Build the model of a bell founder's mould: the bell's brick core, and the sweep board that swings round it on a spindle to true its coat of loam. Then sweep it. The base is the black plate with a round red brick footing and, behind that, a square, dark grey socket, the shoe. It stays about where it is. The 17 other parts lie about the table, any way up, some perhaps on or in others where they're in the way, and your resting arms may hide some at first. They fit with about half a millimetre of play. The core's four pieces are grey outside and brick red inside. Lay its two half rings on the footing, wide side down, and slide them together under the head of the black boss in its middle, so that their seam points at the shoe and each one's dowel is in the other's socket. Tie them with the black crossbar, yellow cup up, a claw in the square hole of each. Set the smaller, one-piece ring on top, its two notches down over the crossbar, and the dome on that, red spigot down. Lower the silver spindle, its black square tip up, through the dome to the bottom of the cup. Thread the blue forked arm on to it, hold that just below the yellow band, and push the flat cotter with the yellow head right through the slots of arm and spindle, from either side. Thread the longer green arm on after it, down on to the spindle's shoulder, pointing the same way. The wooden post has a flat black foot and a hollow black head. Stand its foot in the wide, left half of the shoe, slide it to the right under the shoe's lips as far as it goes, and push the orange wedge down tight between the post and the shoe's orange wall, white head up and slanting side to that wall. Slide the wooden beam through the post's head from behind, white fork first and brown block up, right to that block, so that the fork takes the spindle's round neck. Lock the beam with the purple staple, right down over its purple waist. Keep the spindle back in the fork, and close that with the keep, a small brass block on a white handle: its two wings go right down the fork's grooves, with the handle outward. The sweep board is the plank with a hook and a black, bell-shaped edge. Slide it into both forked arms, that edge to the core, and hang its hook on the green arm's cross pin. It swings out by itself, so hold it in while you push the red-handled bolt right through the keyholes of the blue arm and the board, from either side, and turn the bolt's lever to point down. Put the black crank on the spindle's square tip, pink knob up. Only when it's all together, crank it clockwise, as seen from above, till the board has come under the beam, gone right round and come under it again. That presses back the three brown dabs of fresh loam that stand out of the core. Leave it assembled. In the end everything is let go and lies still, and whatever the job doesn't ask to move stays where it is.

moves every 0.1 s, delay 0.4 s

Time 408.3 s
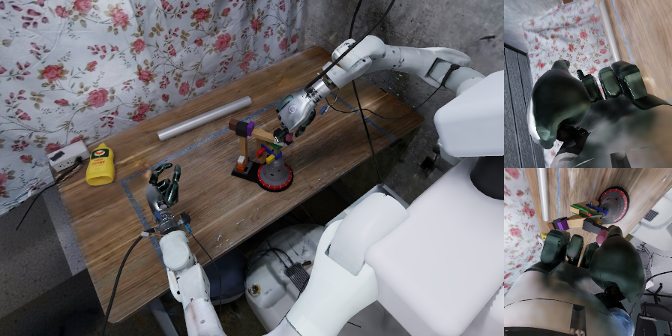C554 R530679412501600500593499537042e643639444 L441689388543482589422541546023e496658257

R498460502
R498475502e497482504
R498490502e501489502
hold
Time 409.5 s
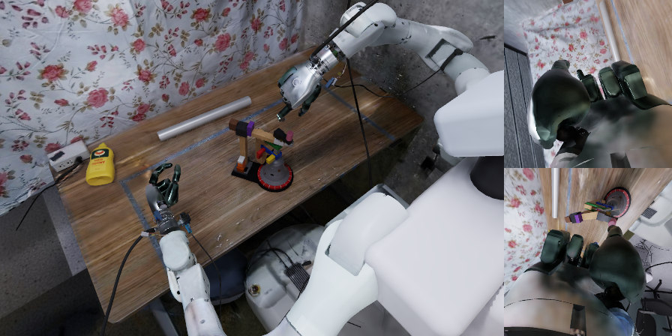C554 R530659413500600501593500537042e639629446 L441689388543482589422541546023e496658257

hold
hold
hold
hold
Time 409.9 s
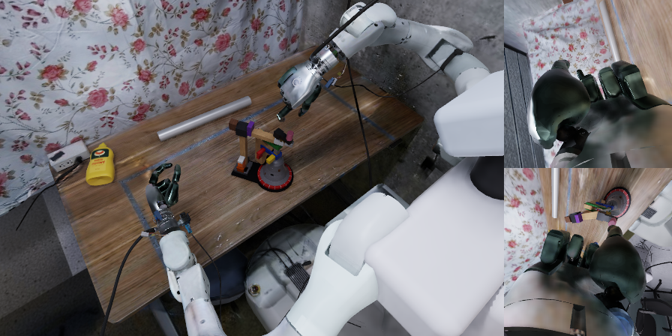C554 R530659413500600501593500537042e639629446 L441689388543482589422541546023e496658257

hold
hold
hold
hold
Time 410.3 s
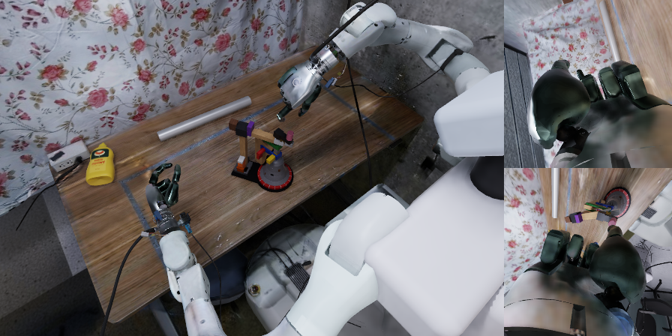C554 R530659413500600501593500537042e640629446 L441689388543482589422541546023e496658257

done
